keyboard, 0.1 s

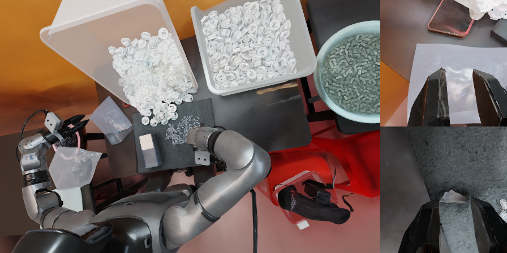R -72 674 -23, 9 100 -3, -99 9 10, 24. L -533 581 44, 52 65 56, 74 -1 -67, 20. Camera 696, -21 98 2, 98 21 0

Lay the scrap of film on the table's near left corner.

R> a10 r12 s4 k1 e1 j1 x4 L> x1
